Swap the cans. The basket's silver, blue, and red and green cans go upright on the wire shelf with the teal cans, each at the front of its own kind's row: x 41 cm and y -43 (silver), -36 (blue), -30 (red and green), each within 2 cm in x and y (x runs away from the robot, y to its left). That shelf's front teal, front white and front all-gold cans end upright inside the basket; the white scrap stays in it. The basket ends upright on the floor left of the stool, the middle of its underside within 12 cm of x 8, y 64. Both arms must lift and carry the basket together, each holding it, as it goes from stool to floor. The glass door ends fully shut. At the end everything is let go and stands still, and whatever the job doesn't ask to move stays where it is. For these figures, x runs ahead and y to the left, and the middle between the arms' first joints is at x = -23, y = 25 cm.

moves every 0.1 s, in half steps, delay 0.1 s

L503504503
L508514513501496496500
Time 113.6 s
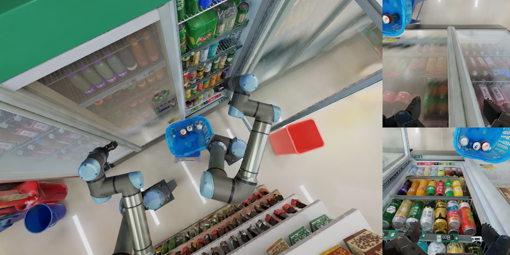C578 R544759375477589539413500450088 L383758284478589540413500452088

L518530527501494492500
L531548540500490487500
L545564550499488485500
L557578557499482483500
L567588558498480480500
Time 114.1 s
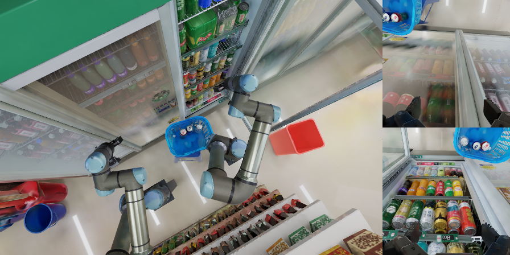C578 R544759375477589539413500450088 L389767292482590539416507446088

L576598557498478480500
L584604553496478480500
L590610546494476479500
L596612536494474479500
L597614525494472481500
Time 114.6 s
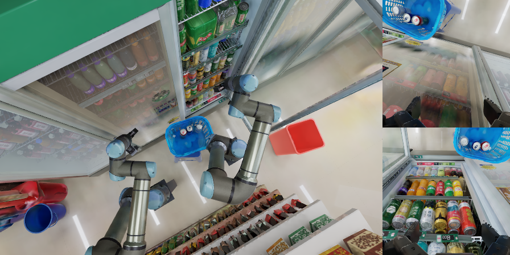C578 R544759375477589539413500450088 L408790304490594534429517431088

L596612515493472483500
L590606506490474484500
L585600498492476487500
L576590491492476487500
L568582486493478489500
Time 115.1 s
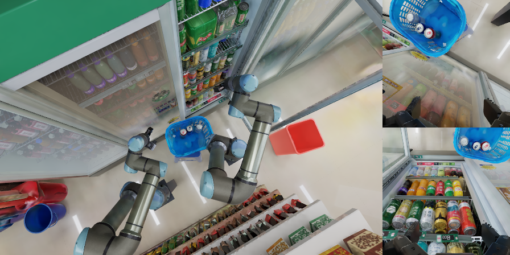C578 R544759375477589539413500450088 L428815306496596527448521417088

L556568483492480491500
L545556483496486494500
L532540487495488496500
L520526492499494497500
L509512497
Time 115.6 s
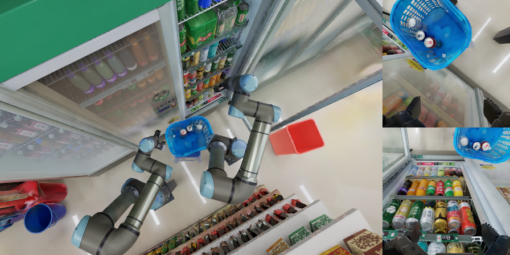C578 R544759375477589539413500450088 L439828303499598522460520410088

L503504499
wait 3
R499502504500498500500
R494506513499492504500
R486514529498484508500
R479520544498474514500
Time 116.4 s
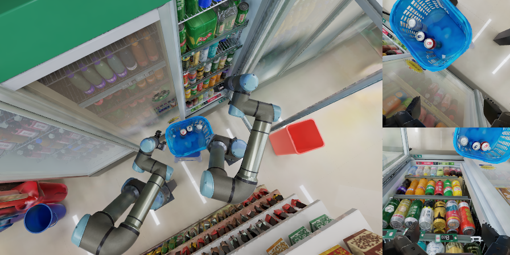C578 R543760377475589538415498448088 L440829302499598522461520410088

R475524557499468516500
R476526568501462521500
R475528576506460527500
R478526585509460530500
R483526591514462534500
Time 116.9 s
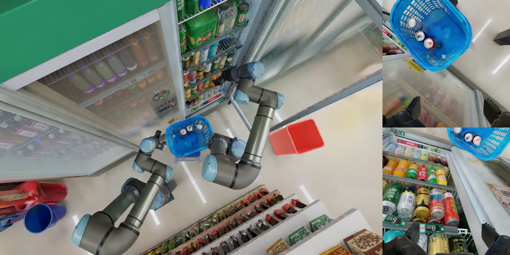C578 R537766391452583529433487427088 L440829302499598522461520410088

R491524598518464535500
R501524599524470537500
R509520600528474537500
R518520599531482535500
R526518595531486533500
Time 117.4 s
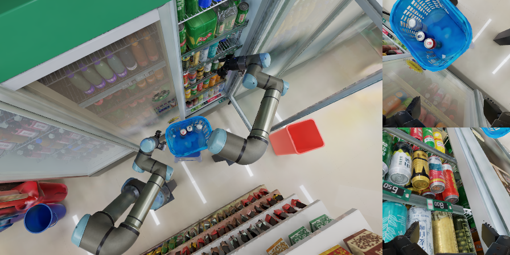C578 R536771413424560525458486410088 L440829302499598522461520410088

R530518588529492528500
R532516576528496524500
R530514562523500520500
R527510547518500514500
R518508529510500508500
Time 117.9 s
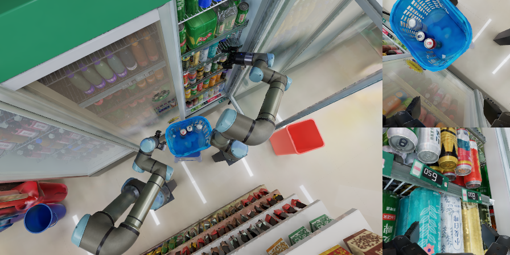C578 R543775430413537532465498406088 L440829302499598522461520410088

R510504514
R503502505
hold
hold
hold
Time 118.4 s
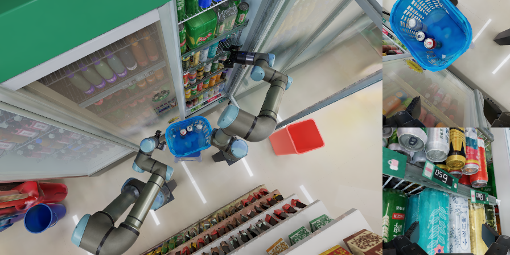C578 R544776433412535533465500406088 L440829302499598522461520410088

hold
R495500509499500502489 L509504505497492495500
R488500517499498502489 L517510512496482488500
R482500523500496500490 L522514516495476484500
R482500523 L522516516495476484500
